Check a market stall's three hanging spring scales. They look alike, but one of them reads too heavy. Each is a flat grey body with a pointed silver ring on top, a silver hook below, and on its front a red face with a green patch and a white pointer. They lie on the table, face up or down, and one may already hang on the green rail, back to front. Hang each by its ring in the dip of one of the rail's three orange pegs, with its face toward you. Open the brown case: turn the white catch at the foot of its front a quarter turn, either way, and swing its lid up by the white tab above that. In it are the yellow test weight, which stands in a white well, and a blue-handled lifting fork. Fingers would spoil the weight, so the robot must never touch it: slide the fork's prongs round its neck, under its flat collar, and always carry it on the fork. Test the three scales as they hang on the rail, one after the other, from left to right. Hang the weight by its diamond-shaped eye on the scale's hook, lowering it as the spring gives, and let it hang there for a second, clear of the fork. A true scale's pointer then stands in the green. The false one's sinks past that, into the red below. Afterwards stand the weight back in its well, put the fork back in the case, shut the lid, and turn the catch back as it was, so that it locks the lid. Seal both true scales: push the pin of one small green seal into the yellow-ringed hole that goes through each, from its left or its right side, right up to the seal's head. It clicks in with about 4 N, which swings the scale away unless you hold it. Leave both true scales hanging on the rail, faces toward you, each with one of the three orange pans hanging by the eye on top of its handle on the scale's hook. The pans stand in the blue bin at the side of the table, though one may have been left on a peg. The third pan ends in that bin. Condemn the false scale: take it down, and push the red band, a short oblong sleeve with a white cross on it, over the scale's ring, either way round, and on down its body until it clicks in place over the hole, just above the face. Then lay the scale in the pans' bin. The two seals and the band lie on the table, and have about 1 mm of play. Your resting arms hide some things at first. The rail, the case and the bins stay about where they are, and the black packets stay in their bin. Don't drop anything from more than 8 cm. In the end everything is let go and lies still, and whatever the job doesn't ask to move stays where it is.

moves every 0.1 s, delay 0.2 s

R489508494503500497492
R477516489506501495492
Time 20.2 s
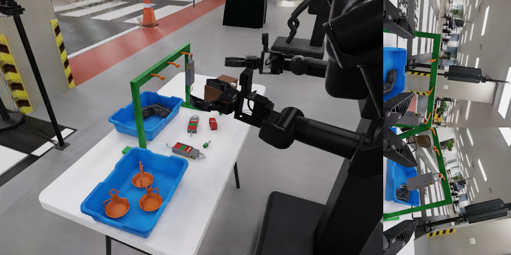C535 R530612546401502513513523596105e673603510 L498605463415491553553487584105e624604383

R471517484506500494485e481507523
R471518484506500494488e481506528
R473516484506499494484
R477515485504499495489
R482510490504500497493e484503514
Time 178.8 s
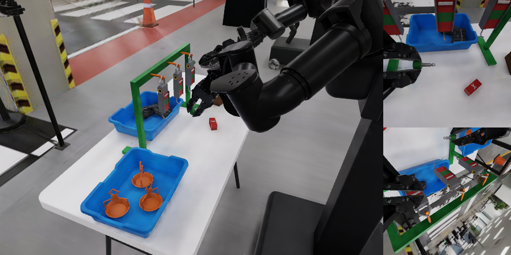C535 R507610530409538482460437566006e637558579 L498639478461584538574553458018e534574377

R494503494490499501500e499512496 L494482502505499509490e506506495
R491502489484498501500 L488473502507498513490e507507493
R494503495489500500500 L493482501505498508490
R493503496490500501500 L492480502506499509490
R490501491485499502500 L486470504508498514490
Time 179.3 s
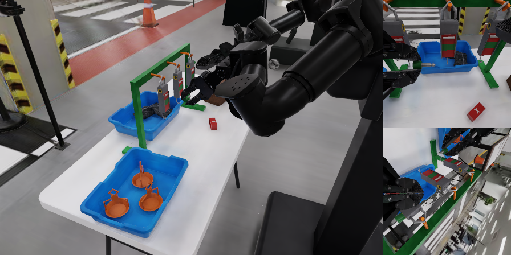C535 R504611525410532472459454579000e636563577 L492626479443569545562571468018e536576375

R493504494489499500500 L492481502505498509490
R492503495489499500500 L494482503505498508490
R489500492485499501500 L489475503507498512490
R492504495490500500500 L493482503505499508490
R492504495490500501500 L490494505503499505490
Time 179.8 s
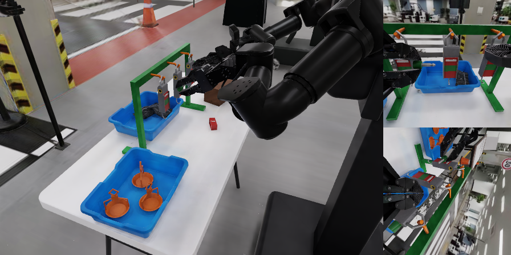C535 R499611521410522463458474587000e632568574 L485612481428548550545587480018e537577374

R490501493486499501500 L485495509503499505490e506511505
R493504494489499500500 L486497507502499504490e506510504
R494502497493500501500 L489503504
R495501497493500501500 L490503505
R496502497494500500500 L491503505
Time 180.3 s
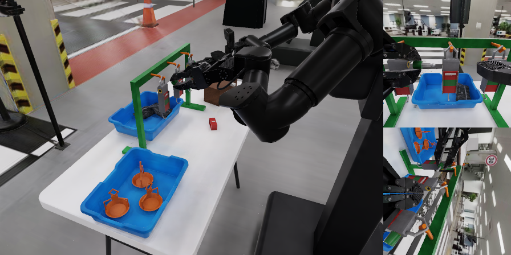C535 R495612519410514459457489590000e629574571 L480610484424541551539591484017e539581376

R497501498495500500500 L493502504
R497500497495500500500 L493502504
R497501497496500500500 L493502504
R497500497496499501500 L493502503
R497500497496500501500 L494501503
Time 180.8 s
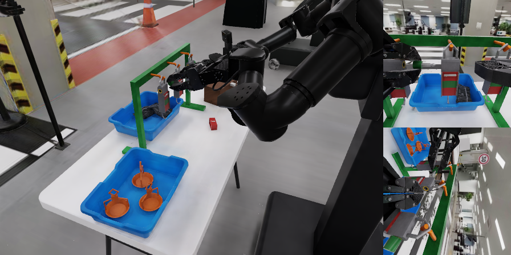C535 R493612518410511457457497590000e627577569 L477612486424541551539591484017e538581378

R498501499 L496500502
L498499501
L499498500
L499498500
L499498500
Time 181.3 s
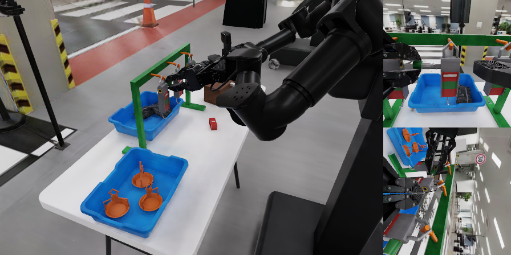C535 R493612517410509457457500590000e626579567 L475613487424541550538591484017e538582379

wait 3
R494501497 L501500502
R489502493 L503500504
R486501491 L504501504501501500490
R485501493 L504503503
R489501495 L503503503
R494501497 L503501505
R498500499 L504502506
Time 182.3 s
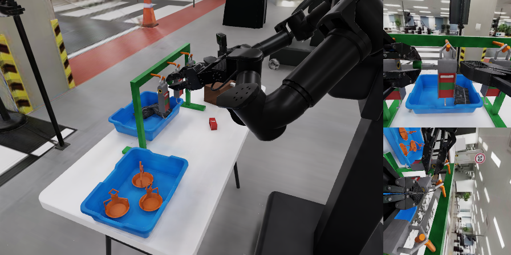C535 R487613514410508457457500590000e622581565 L476612489424540552538591485017e538583380

L503502506
L504502507
R499500499 L504501509
L504501507
R499500498 L503501506
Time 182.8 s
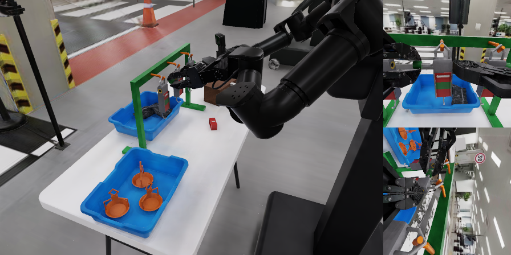C535 R486613513410508457457500590000e621581565 L478613493424541551539591485017e538583383

L503501505
R500500498 L504502507
L503501506e504506506
L503501506e504507506
L504501507
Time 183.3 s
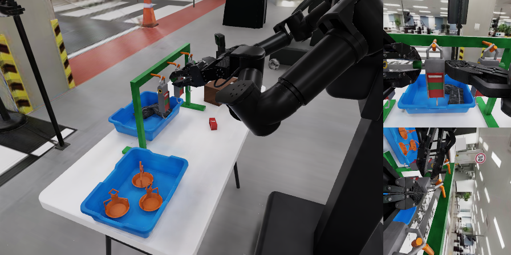C535 R486613513410509457457500590000e620581564 L479612496424540551538591484017e538584387

L503500506
L501500503
hold
L501501501
L502501501
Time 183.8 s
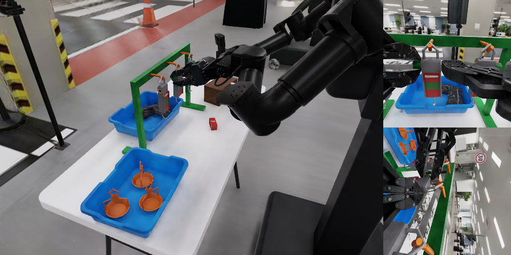C535 R486613513410509457457500590000e620581564 L480612497424541551538591485017e538586388

L502501501
L501501501
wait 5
R500500501 L501500500
R501500502 L500500499
L500500499500501500514
L500500499500500500514
L499500499500499500511
R500500502 L499499499500500500505
L499500498
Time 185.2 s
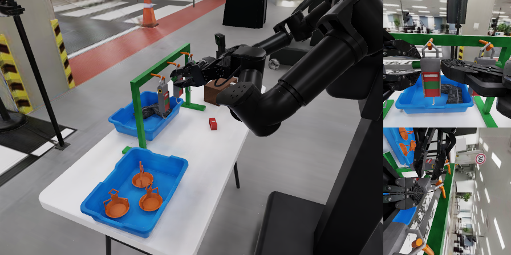C535 R486613513410509457457500590000e621581565 L480613497425540552538591484029e538586388

L499499498
L498499499
L498499499
R512499508 L508494490
R525498514 L517488480
R530501518500501498500 L521491477501499499500
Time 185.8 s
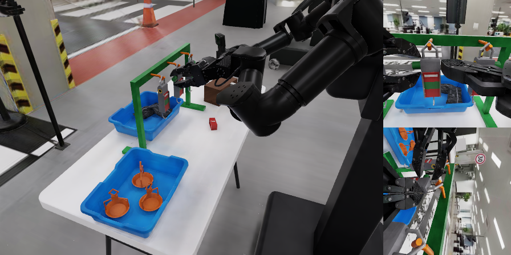C535 R488613513410508457456500590000e623580566 L481612496424540552538591484030e539586386

R530501516500502497500 L518494477502498498500e510505481
R528505517501504495500 L510505473504497494500e519511477
R527510518501506492500 L501513469505494491500
R526513518500507491500 L495514467506492492500
R527513518500507491500 L495514469507492492500
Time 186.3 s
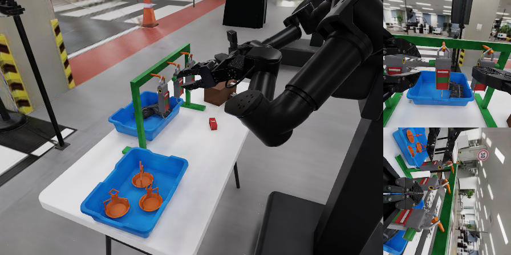C535 R501614523409514461461502592000e634574572 L487610484425543550544589490030e543587377

R527514518501507490500 L494516467507492491500
R527513518501507490500 L494514467507492491500e531510477
R526512518501507490500 L493515466507492491500e532509478
R527513518501507490500 L494517466507492491500
R526513518500508490500 L493515465506492492500
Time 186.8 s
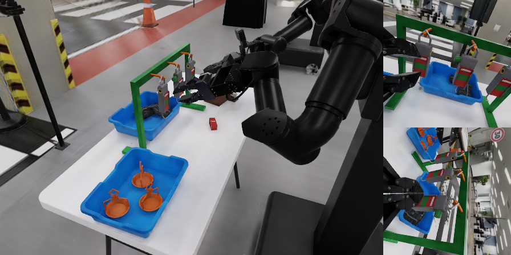C535 R516621534408532476477507597000e646563576 L485619467426549546559580509030e558592365

R527514518500508490500 L493514466506492492500
R527513518501507490500 L492514466507492492500
R527513519501507490500 L493514466507492491500
R526512519501507491500 L492516464506491491500
R527513519501507491500 L492515465506492492500
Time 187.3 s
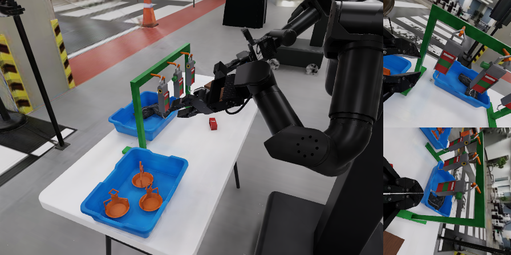C535 R529627544413548489492509599000e653554578 L482627451429555543569568527030e571594357

R527514520501508490500 L493516465506492491500
R527514520501508490500 L493517465506492491500
R526512519501507490500 L493516466506492492505
R527513519501507490500 L493517465506491491505
R526511520501508491500 L493516465506491491500
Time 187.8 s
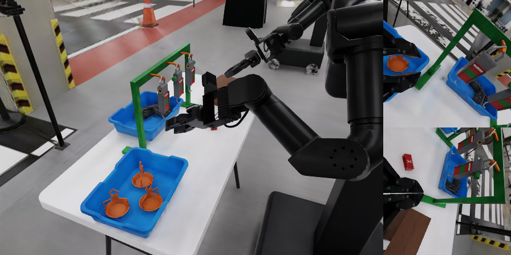C535 R543634555422563502508507599000e659546578 L480634435432561541573552544031e582595354

R526512520501508490500 L493515465506492492500
R527513519501507490500 L493516465506492492500
R525511520501507491500 L493516465506492491500
R525511521501508491500 L493516466507492491500
R525511521501508491500 L492515465506492492500
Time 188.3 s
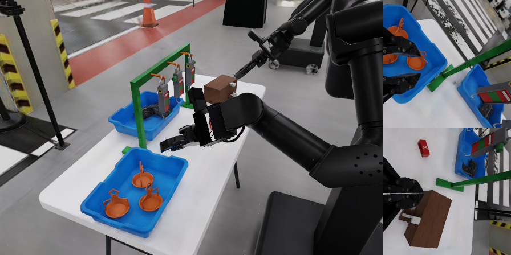C535 R556640565435575513523503597000e662540578 L477643419437567540573533559035e589596354

R514506513501504494500 L493516465506492491500
R504501506 L493515466506492491500
R499498503 L493513469506492492500
R499499502 L494511473505493494500
R499499502 L495509478504495495500
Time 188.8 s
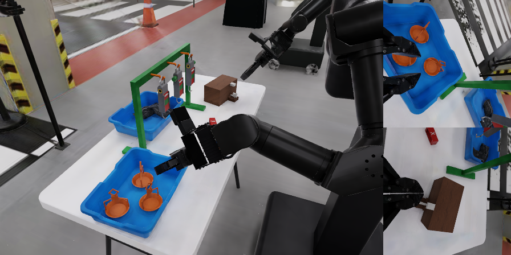C535 R563643569443580517529500596000e663538577 L474650403443572540568514572035e590597355

R499499502 L497505488502497497500
L497504490501498498500
L497505490502498497500
L497504488502497497500
L497502490502497498500
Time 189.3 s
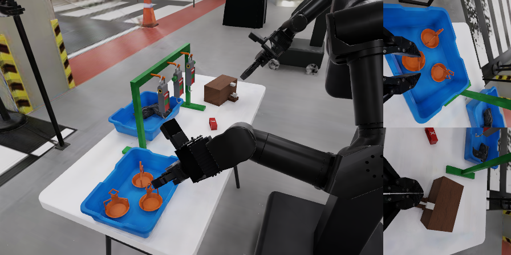C535 R563643570443580517529500596000e663538577 L473654396446574541565506576035e589597356

L498503492
L499504493501498498500
L499503493501498498500
L498502493502499498500
L498502495
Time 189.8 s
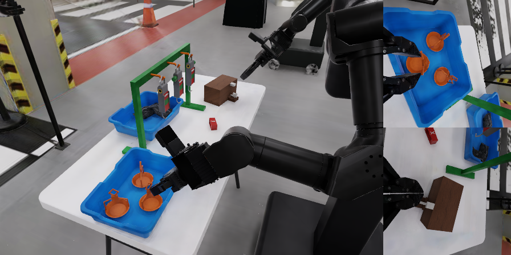C535 R563643570443580517529500596000e663538577 L473655393447574540562502579035e587597356

L498500496
hold
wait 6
L497506503
L493512506
L492514508
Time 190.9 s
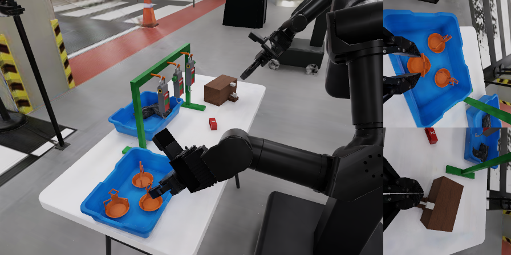C535 R563643570443580518529500596000e663538577 L472656391447574541561500579035e586597356

L493513508
L494509506
L496508505
L496507504
L497507505
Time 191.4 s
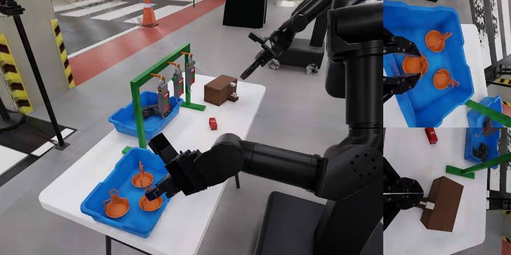C535 R563643570443580518529500596000e663538577 L468661394447574541561500579035e583598358

L496506505
L497506504
L497505503
L498505503
L498503503499500500478
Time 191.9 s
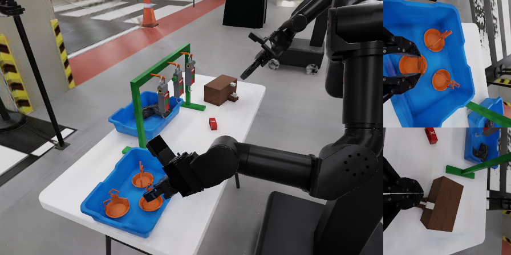C535 R563643570443580518529500596000e663538577 L467664395447574541561500579035e581599360

L500502502499500500478
L500500502500500500483
L500500502500500500493
L500500501500500500494
L500500501500500500494
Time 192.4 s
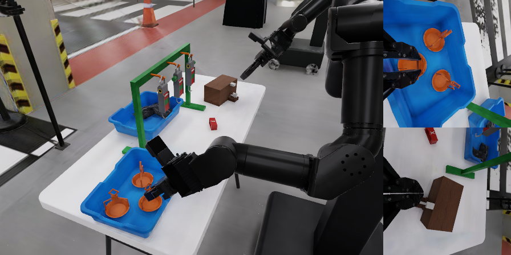C535 R563643570443580518529500596000e663538577 L466665396447575541561500579020e580599360

L500500501500500500504
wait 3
L500477501
L500453500
L497439499
L498441500
L502460511
L503475520
L508492529
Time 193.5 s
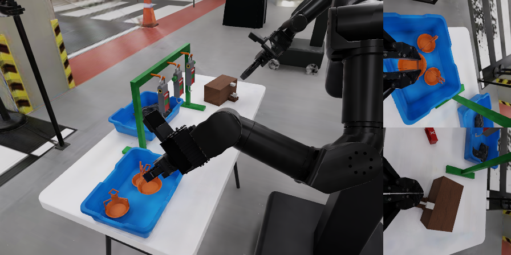C535 R563643570443580518529500596000e663538577 L467642397447575540561500579020e579597358

L509498533
L511501535
L510501535500499501500
L510501535
L511501536e499508516
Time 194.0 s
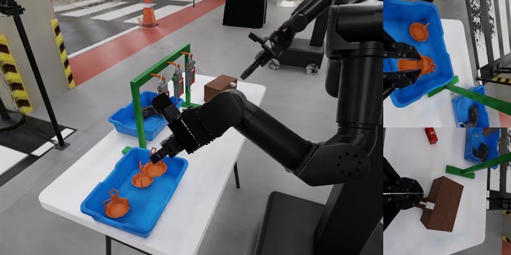C535 R563643570443580518529500596000e663538577 L471640412446575539560501580020e578600364

L510501534e498507515
L511502534
L511501535501500500500
L510501535
L510501535501500500500
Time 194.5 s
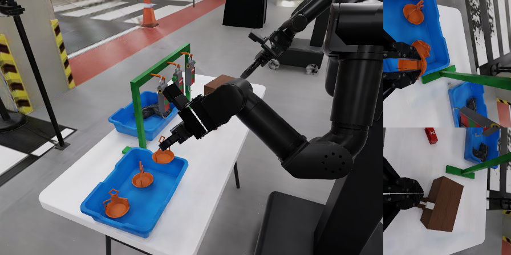C535 R563643570443580518529500596000e663538577 L477642430446575539559501580020e578605374

L511502535500499499490
L511501535500500500504
L510500536e500505520
L510502534500500500500
L511503534
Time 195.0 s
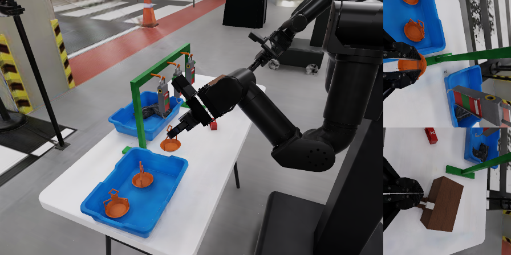C535 R563643570443580518529500596000e663538577 L481642445446575539558501581019e579609386

L511503535501500499500
L511503534
L511503534500499500500
L511503534e500501518
L512503535501500499490e498500515
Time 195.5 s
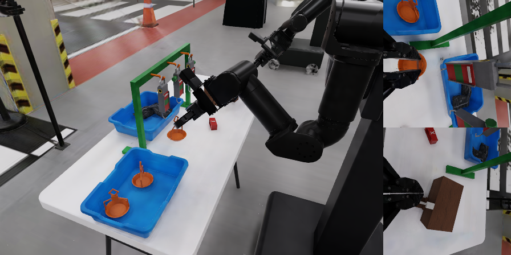C535 R563643570443580518529500596000e663538577 L486644464445574537557501582020e580611399

L508503530
L511503534500500500504
L512503535
L512503535500500499490
L510504533
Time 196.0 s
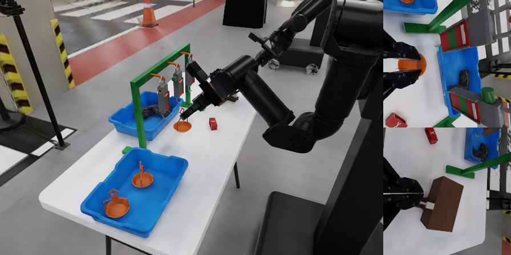C535 R563643570443580518529500596000e663538577 L492645482444574537556501583020e580611408

L508504532500499500504
L510504533
L511504533500500500490
L510504533
L511504533500500499504
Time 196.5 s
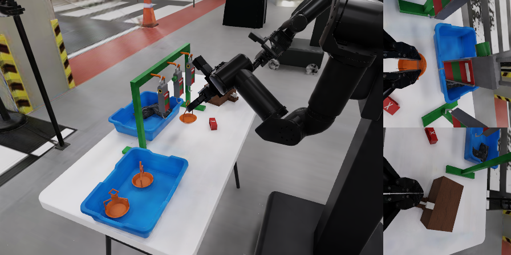C535 R563643570443580518529500596000e663538577 L497646499444574537555500584020e575609414

L511504533
L510504533499500500490
L510504533
L506503519500500501504
L504502516
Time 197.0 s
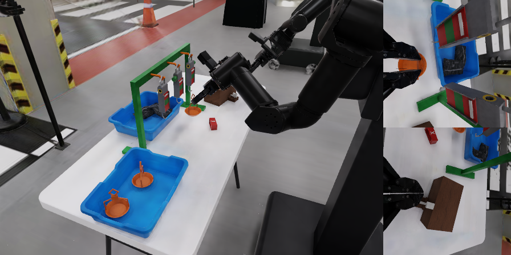C535 R563643570443580518529500596000e663538577 L502647516445575536554499584020e568606419

L506504518499499500490e483490507
L506503520e481489509
L501502510499500500504
L501502507
L502502509
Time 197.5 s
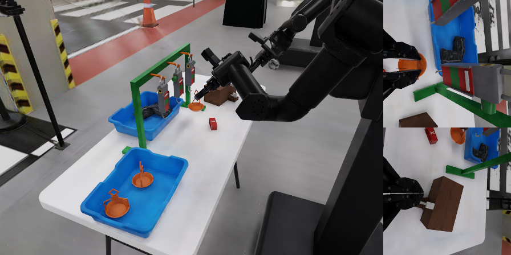C535 R563643570443580518529500596000e663538577 L505648524444575536554500584020e561602422

L503502510500500500490e489493504
L502502508
L500501506499500501504
L502501506
L502501507500500500490e489492502
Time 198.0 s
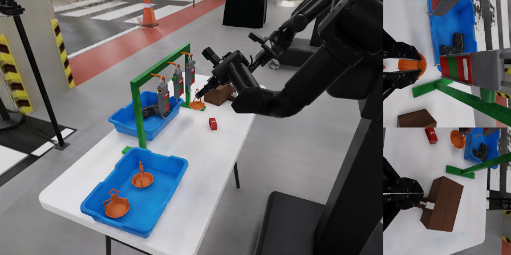C535 R563643570443580518529500596000e663538577 L506648529444575536554500584020e557599425

L501502506e488492502
L498501501499500501504
hold
L499502499
L499501499500499500490
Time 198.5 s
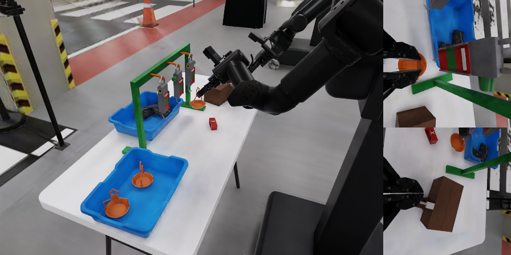C535 R563643570443580518529500596000e663538577 L507648531444575536554500584020e555597426

hold
L500501500500500500504
hold
L500501500500500500490
L491501500
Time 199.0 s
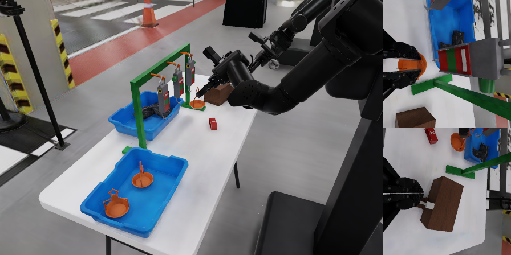C535 R563643570443580518529500596000e663538577 L506648531444575535553500585020e554596426

L482502500500500500504
L480501501
L483501502e485487503
L487504504500500500490e485487503
L487505503
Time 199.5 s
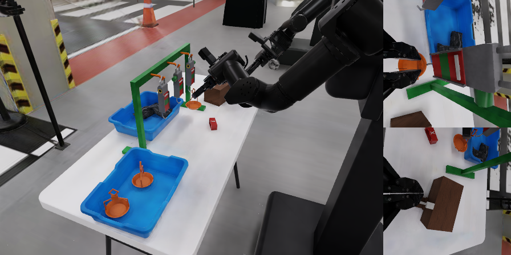C535 R563643570443580518529500596000e663538577 L501650532444575536553500585020e552595427

L493505501499500500504
L498505501
L499505501
L500507501500500500490e493495499
L503505500e492495497
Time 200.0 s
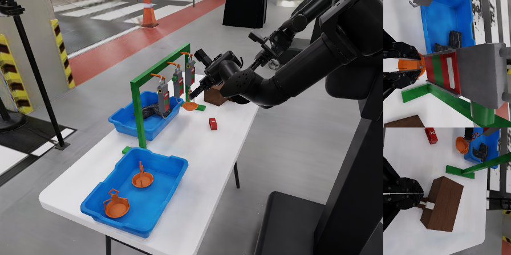C535 R563643570443580518529500596000e663538577 L497652532444575535554500584020e549591428

L503502497500501502504
L504501497
L503501498
L501500499500500500490
hold
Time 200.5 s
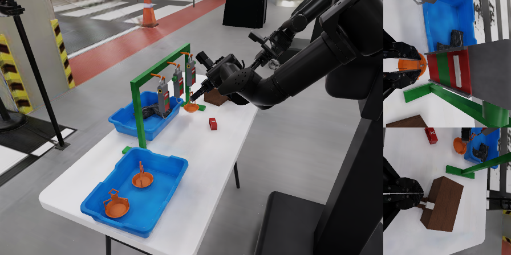C535 R563643570443580518529500596000e663538577 L499654532444574536554500584020e547591427

L500500500500500500504
hold
L497500501
L494499503500500500490
L495498503500500500520
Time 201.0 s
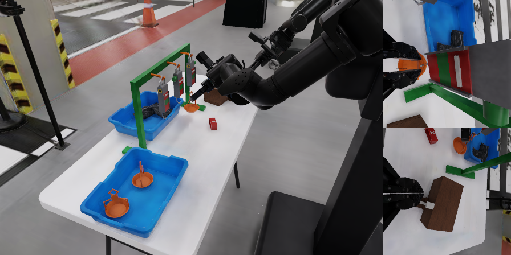C535 R563643570443580518529500596000e663538577 L499654532444574536554500584020e547591427

L498498501500500500520
L499500500500500500516
L499499500500500500506
hold
hold
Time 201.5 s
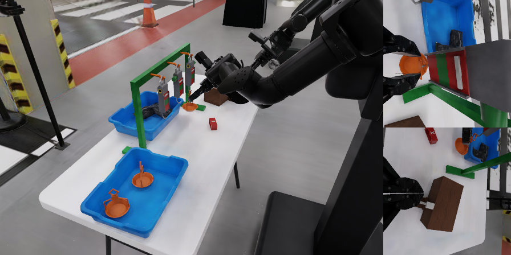C535 R563643570443580518529500596000e663538577 L498654532444575536554500584038e547590427

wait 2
L512484492
L524467483
L519471479501499500500e492503474
L508483477501497500500e493502475
L496495472500495501500
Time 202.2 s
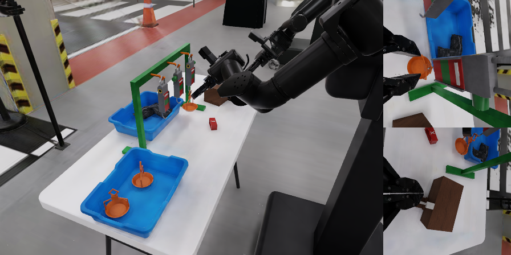C535 R563643570443580518529500596000e663538577 L504645526444575535553500585038e546592420

L493502472501495501500
L489505468500494501500
L488505468500494501500
L488504470501494501500
L488505469501493501500
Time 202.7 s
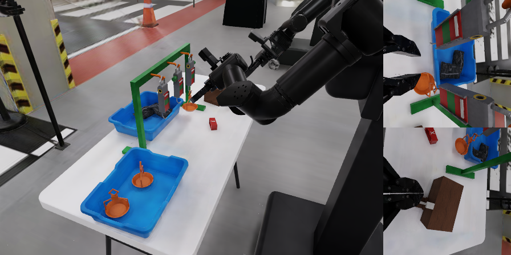C535 R563643570443580518529500596000e663538577 L499645512439574529545501589038e545593409

L488505469500493501500
L488505468500494500500
L488504468501494501500
L488504469501493501500
L490506470500494500500
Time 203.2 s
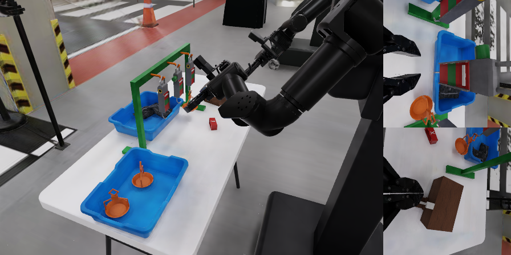C535 R563643570443580518529500596000e663538577 L492647494434572522533501594038e546595396

L488505469500494501500
L487505468500494501500
L488505469501494501500
L488504469501493501500e510503482
L489505469500493500500e511504484
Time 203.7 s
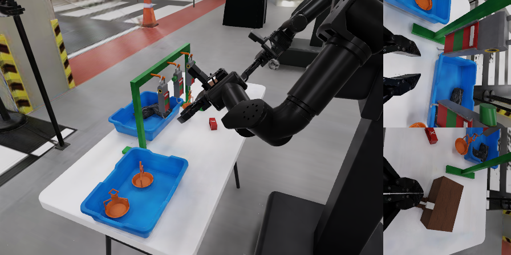C535 R563643570443580518529500596000e663538577 L485649478431571515522501598038e548594386

L489506468500494500500
L487505467500494501500
L487505468500494501500
L488505469501494501500
L488505469501493501500
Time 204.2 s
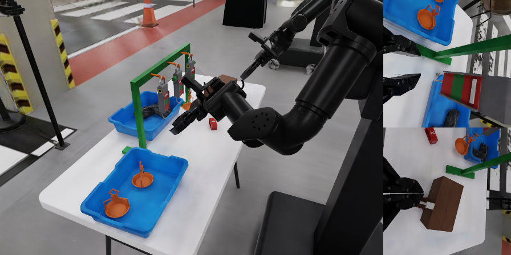C535 R563643570443580518529500596000e663538577 L479651463429570507512502599038e551594378

L488505469500493501500
L487505468500494501500
L487505467500494501500
L488506467500493501500e509501489
L488506468500493500500e510502491
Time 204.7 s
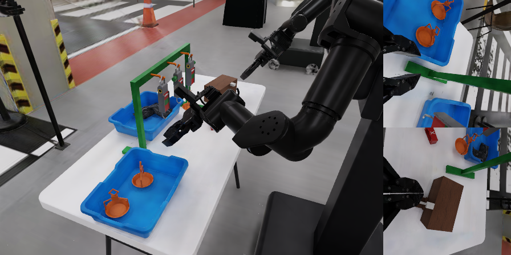C535 R563643570443580518529500596000e663538577 L473653447427568500500501600038e554592370

L493505480500496500500
L493503482500497500500
L493504481500496500500
L491503478500495501500
L496503489
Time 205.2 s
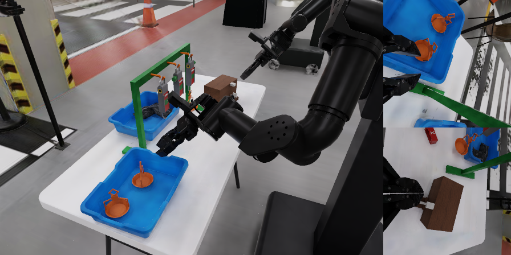C535 R563643570443580518529500596000e663538577 L467655433427568493491501600038e556592366

L497503490
L497502490500498500500
L496502488
L497502491500498500500
L497502491
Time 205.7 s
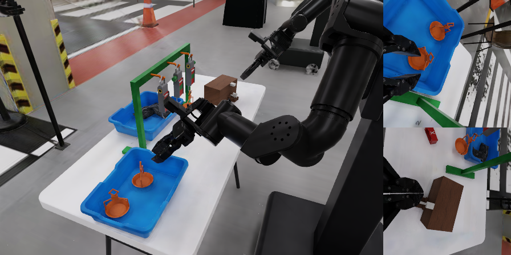C535 R563643570443580518529500596000e663538577 L465656428427568490487500599038e557591364

L498502492500498500500
L498502492
L498502493
L499502495
L500501498
